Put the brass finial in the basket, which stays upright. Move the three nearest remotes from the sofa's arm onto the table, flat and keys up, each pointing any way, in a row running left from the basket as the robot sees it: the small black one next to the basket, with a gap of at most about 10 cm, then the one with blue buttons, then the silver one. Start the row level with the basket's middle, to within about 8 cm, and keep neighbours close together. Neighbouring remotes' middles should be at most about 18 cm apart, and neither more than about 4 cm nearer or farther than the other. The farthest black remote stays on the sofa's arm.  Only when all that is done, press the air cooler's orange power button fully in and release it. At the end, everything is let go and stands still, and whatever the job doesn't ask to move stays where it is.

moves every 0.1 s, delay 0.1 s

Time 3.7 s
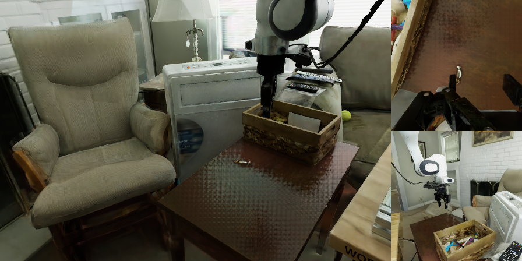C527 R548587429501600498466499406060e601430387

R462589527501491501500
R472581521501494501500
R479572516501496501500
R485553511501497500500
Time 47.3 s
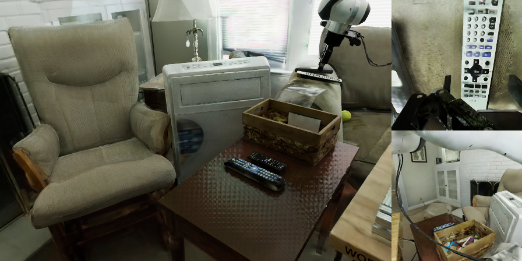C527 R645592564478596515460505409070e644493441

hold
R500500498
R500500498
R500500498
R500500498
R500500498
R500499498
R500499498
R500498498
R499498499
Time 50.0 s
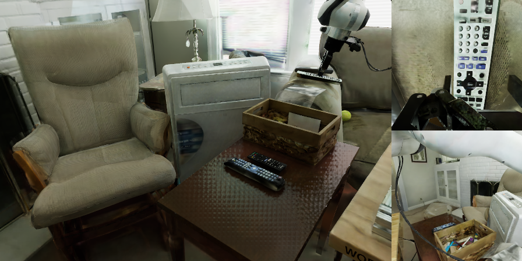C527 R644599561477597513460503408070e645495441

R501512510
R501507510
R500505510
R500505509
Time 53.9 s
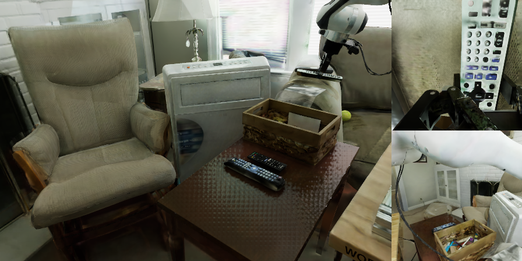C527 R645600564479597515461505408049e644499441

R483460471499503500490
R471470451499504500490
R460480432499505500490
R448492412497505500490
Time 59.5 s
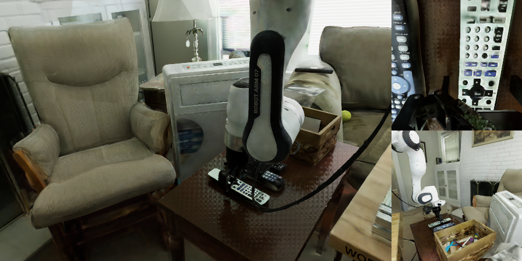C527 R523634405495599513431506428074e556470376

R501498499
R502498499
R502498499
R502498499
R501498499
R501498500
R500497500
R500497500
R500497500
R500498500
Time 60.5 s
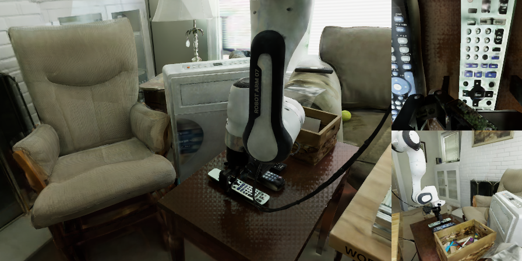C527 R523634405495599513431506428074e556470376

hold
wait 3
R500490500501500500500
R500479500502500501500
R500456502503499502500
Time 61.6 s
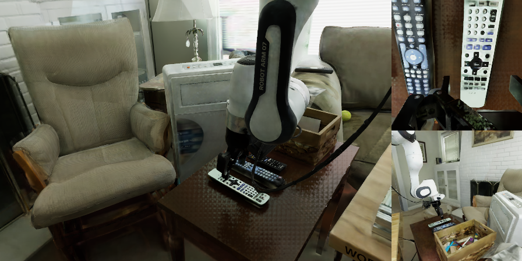C527 R521618408490598518432506427074e562458372

R498426545506498503460
R495440559506498503460
R492452568506497503460
R489462573506496502460
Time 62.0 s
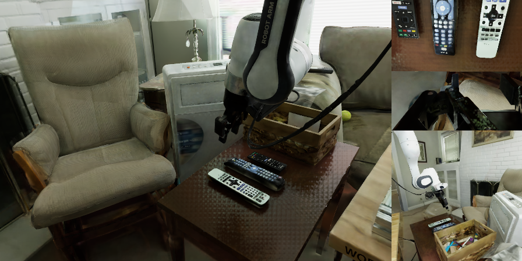C527 R519596423484595525432508427049e573444371

R486468578506496502460
R483470582506496503465
R480470583506496503474
R479471583506496503483
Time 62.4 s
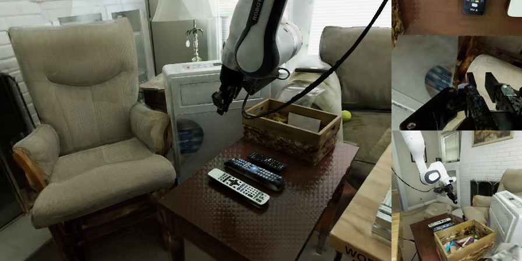C527 R516585446479593531434510426012e578441378

R477471581506495503492
R475472580506495503500
R475474580506495503500
R475476581506496503500
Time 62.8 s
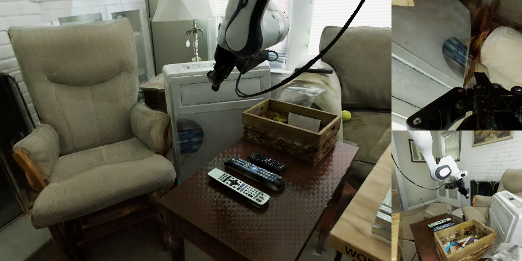C527 R512575470473589537435512425000e582442389

R474479582506496503500
R474482583506496503500
R473483584507495503500
R471487586507495503500
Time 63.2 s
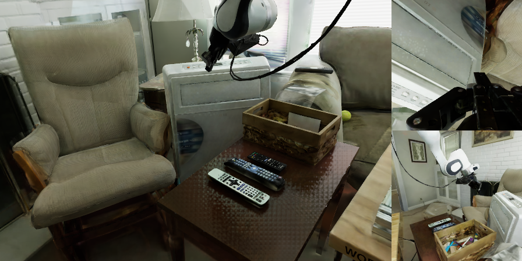C527 R508563494468585542436513424000e585444398

R469491587506496503500
R462502586504497502500
R457513585502497500500
R454524573
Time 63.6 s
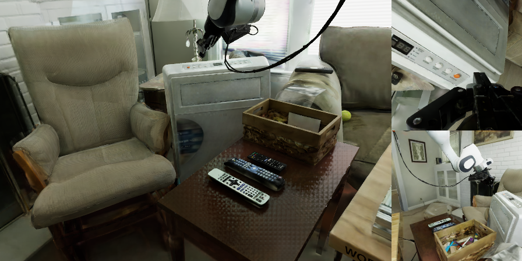C527 R502556517464581546437515424000e586453409

R453533562
R460534545
R466532532
R476525520
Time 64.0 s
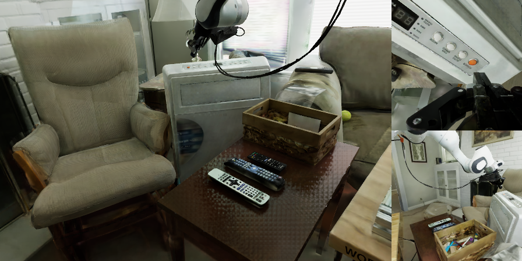C527 R493560533463581545438514423000e582468418

R483517513
R488512508
R491510504
R492510502
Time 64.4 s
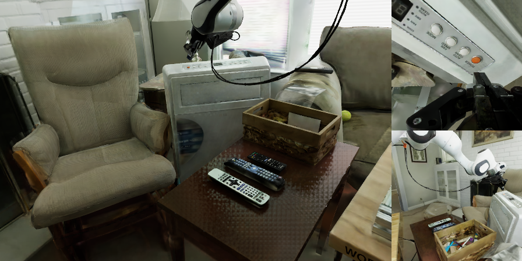C527 R490563536463581546438515423000e580476420

R493512500
R493511501
R495508501
R496503501
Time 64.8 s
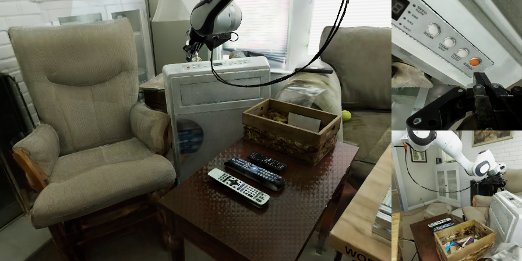C527 R489565536463581545440516422000e580478421

R498500501
R499497500
R500497499
R501498498
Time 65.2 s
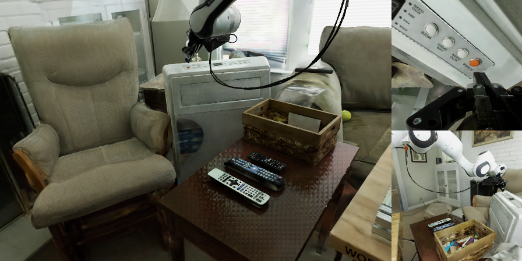C527 R488566537463581546439516422000e579480421

R501500498
R501500498
R501500498
R501500498
R501500498
R502500498
R502500498
R502500498
R502499498
R502499499
R502498499
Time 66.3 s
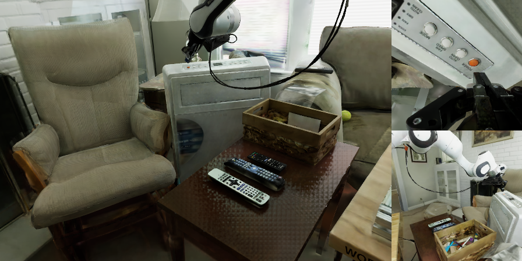C527 R488566537463581545439516422000e579480421

R502498499
R501498500
hold
hold
hold
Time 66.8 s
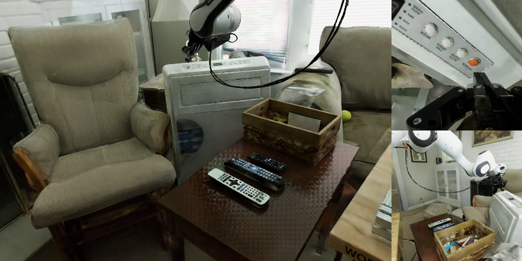C527 R488566536463581545439516422000e579480421

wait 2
R499503503
R498506506
R497509508
R496513509
R495515510
R494516510
R494514510
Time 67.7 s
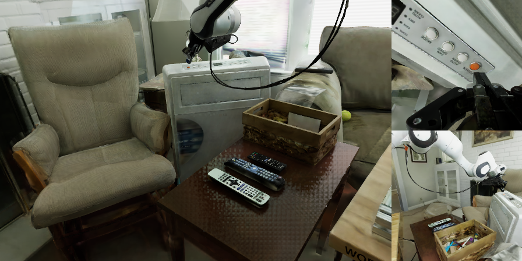C527 R488568537464582545439516422000e579481421

R495512510
R495509510
R496508510
R496507510
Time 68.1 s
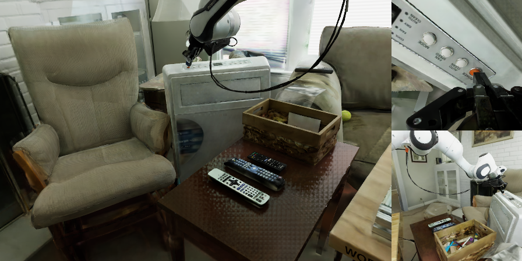C527 R488570537464582545439516422000e579483422

R496507509
R496507509
R496507509
R497507509
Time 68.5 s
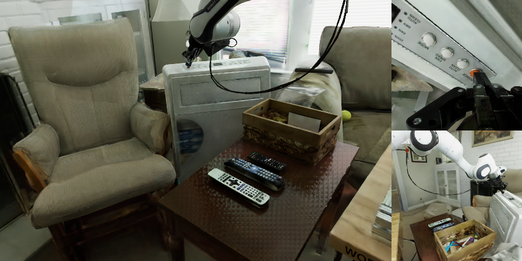C527 R488571537464582545439516422000e579484422

R497506508
R497505508
R497505508
R497505508
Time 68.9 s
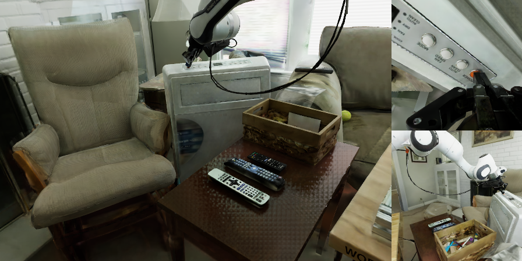C527 R488571537464582545439516422000e579485422

R497503508
R496500507
R497500506
R497500506
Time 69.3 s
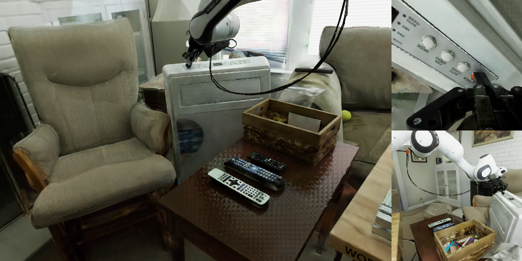C527 R488572538465582544439516422000e579486422

R497500506
R497500506
R497500506
R497500506
R497500506
R497500506
R497500506
R497500506
R497491504
R497482502
R504467493
R511452484
R523444471501500502540
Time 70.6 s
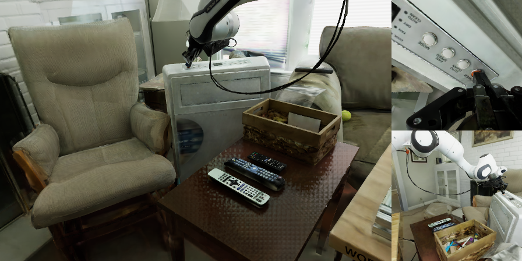C527 R488570538464582545439516423000e579484422

R535441458500500501540
R538449452499500500540
R538457450499499500540
R531467456499499500540
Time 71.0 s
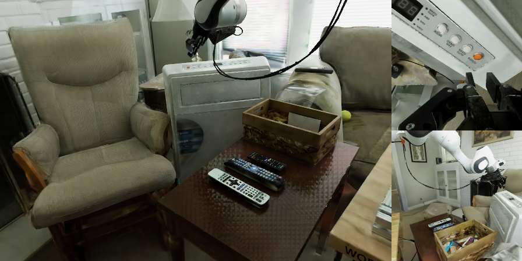C527 R494558534464581547437516424024e582468418

R524475463500498500540
R515482472500498500540
R509486479501498501539
R504487485501497501531
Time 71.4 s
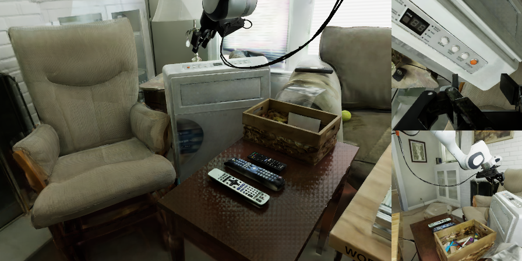C527 R501553527465582545437515424058e586457414

R501488488502497501522
R500487490502497501514
R500486491502497501505
R500488492501498501500
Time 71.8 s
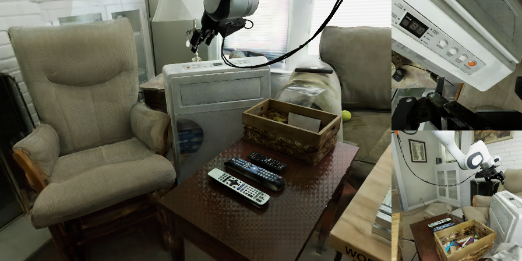C527 R501553525465582546437515424084e587455413

R502491494
R502496496
R502500499
R501503501
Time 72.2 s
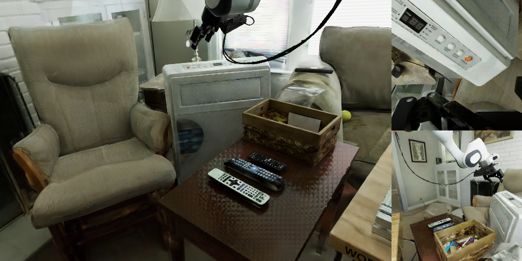C527 R501549523463581545438516423084e588453411

R499503502
R498502503
R497501503
R497501503
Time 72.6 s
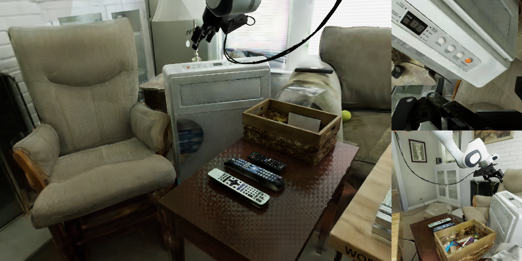C527 R502550523464581545439516423084e589452411

R497501503
R497501503
R497501503
R497501503
R498501503
R498502502
R499501502
R499501501
hold
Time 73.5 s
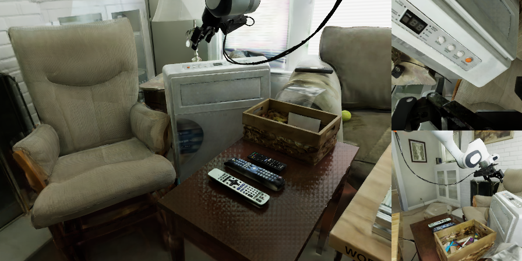C527 R501550523463581545438515423084e588453412

hold
hold
hold
hold
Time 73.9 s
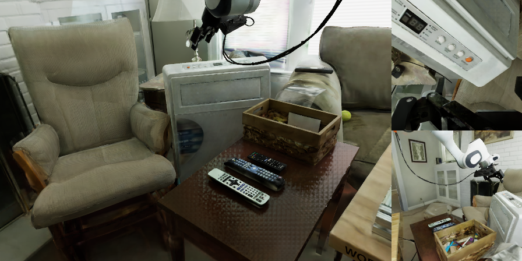C527 R501550524463581546438515423084e588453412

hold
hold
hold
hold
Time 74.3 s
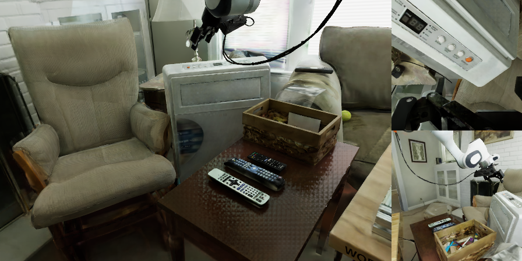C527 R501550524463581546438515423084e588453412

done
